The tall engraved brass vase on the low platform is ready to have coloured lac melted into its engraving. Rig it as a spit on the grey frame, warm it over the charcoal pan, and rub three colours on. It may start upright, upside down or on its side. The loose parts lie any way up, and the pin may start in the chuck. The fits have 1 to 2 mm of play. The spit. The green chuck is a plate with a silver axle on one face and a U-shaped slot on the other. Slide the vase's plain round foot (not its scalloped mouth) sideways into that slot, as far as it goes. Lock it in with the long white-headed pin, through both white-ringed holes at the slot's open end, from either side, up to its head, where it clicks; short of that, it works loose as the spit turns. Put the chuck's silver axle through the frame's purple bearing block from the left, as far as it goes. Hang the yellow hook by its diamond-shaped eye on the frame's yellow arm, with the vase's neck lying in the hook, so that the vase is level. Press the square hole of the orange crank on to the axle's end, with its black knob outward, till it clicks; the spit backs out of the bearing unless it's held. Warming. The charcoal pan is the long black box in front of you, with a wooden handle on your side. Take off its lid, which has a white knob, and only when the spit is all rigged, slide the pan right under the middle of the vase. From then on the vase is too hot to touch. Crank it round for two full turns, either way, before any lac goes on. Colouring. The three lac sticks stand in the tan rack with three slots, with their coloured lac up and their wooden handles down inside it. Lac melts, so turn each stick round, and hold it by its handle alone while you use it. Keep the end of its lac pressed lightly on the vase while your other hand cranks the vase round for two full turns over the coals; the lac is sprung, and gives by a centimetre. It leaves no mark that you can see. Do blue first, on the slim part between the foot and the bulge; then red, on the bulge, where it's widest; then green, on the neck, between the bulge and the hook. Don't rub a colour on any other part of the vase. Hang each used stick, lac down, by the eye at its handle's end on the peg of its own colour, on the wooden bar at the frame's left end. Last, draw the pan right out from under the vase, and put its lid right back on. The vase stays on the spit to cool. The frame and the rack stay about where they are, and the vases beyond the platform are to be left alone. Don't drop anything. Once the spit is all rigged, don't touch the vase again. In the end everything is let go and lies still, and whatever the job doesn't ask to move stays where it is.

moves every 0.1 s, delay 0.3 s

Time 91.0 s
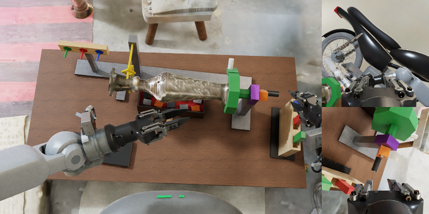C572 R596737335487576563461437567035e629683199 L516696307596492528517436425034e375657249

R512503491503476468500
R510512492503477469500
R506527492502481475500
R503537493501485479500
R503536493499491487500
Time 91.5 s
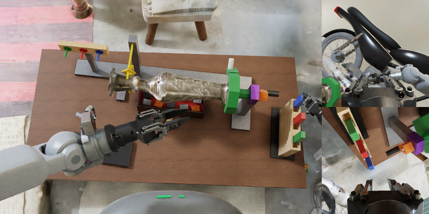C572 R604730332505572569409475533035e640662199 L516696307596492528517436425034e375657249

R500530494499495494500
R502516498500498497500
R501508498
hold
R502501500
